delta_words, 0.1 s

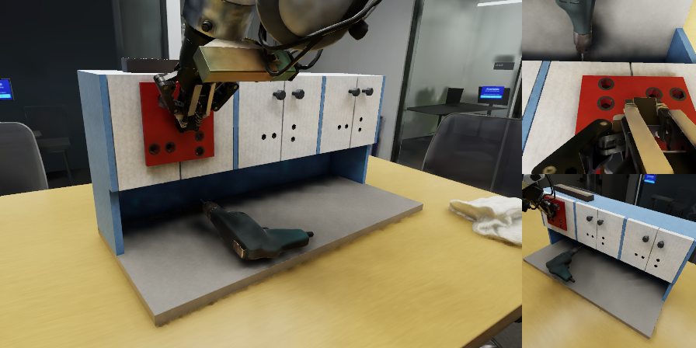R -118 99 561, -33 85 41, -78 -1 -62, 21. Camera 360, 1 31 95, 100 -3 0

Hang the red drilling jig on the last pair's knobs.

R left 2 down 4 away 1 tipaway 0 close 21
